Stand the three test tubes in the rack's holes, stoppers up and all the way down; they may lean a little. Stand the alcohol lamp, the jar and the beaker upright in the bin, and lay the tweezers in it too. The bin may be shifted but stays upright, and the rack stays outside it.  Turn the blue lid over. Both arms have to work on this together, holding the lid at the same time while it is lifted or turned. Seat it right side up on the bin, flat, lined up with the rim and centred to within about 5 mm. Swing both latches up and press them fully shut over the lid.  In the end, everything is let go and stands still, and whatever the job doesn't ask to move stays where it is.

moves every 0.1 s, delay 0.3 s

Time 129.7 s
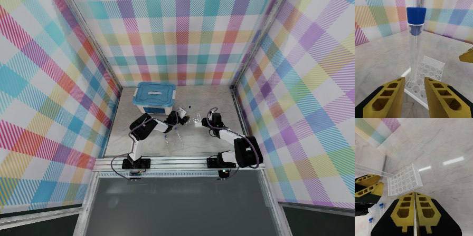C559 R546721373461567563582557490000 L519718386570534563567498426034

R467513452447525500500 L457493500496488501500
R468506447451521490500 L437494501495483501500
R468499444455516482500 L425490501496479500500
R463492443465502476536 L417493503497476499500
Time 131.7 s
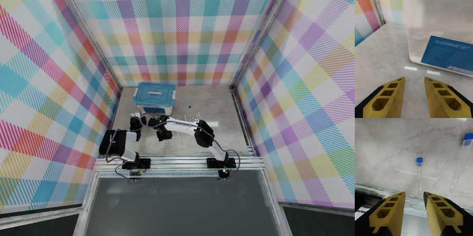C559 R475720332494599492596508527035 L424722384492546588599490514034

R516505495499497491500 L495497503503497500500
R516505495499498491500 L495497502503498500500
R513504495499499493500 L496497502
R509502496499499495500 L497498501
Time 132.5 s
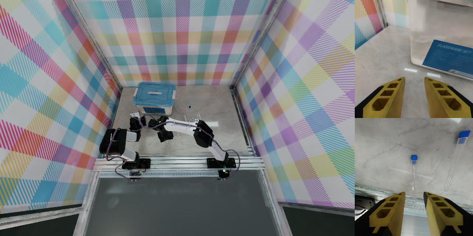C559 R478721331501600492595501530035 L423721385491543590598489516034

R498499501
R498499501
R498499501
R498499501
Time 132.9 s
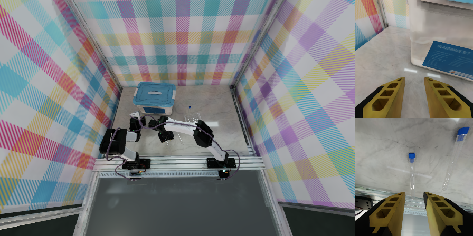C559 R479722331503600491595500530035 L422721385490543590598489516034

R498499501
R498499501
R498499501
R498499501
R496511495492499500500
R494524489483499499500
R493535492482499498500
R497540497484500497500
R500530500489501498500
R498520500493501501500
R497512499495500502500
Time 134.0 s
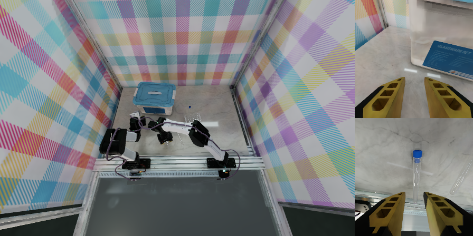C559 R478730329506598481595500531035 L422721385490543590598489516034

R498512497496500502500
R500511497496500501500
R501509497496500501500
R502507497496500500494
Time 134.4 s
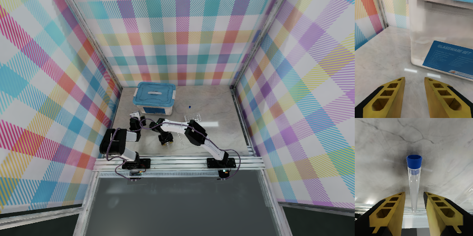C559 R479737330509597475595499530035 L422721385490543590598489516034

R503507497496500500494
R503506497496500500488
R503506497497500500488
R503506498497500500488
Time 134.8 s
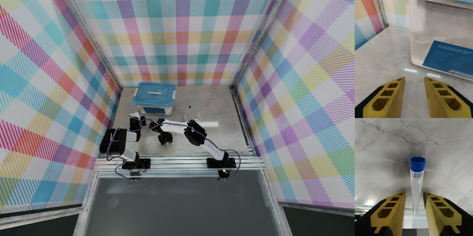C559 R478738330509596475595499530030 L422721385490543590598489516034

R504506498498500499489
R504505498499500499491
R503505498500500499492
R503506498500500499495
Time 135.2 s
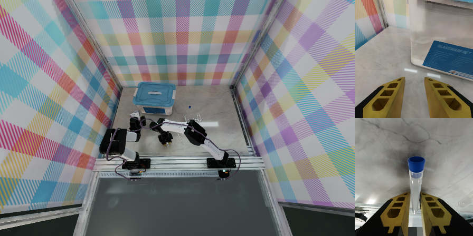C559 R478738329507596472595501530015 L422721385490543590598489516034

R503506498500500499495
R503506498500500499504
R503506498
R503506498
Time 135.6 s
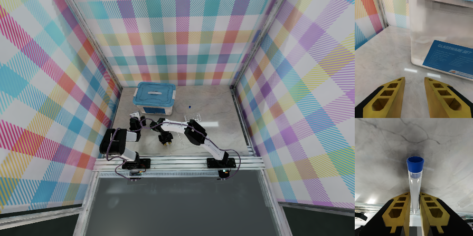C559 R478738329507596472596502530014 L422721385490543590598489516034

R503506498
R503506498
R503506498
R503506498
R503506498
R503506498
R503506498
R503506498
R503506498
R503506498
R503495498499499500500
R502485499499499502500
R503473504499499507500
R504462508500500511500
R509451514501502517500
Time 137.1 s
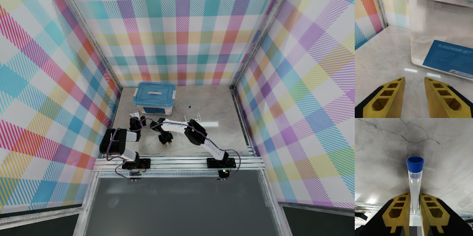C559 R478738329506596472595502530014 L422721385490543590598489516034

R507441519503502523500
R509434525508501530500
R510435528512499534500
R524439534520497536500
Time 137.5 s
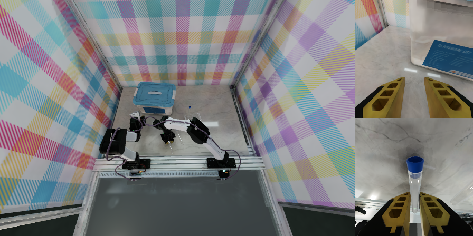C559 R484733332501595468596508527014 L422721385490543590598489516034

R534441541527495536500
R544443549537495533500
R546442556546495531500
R545442559553495525500
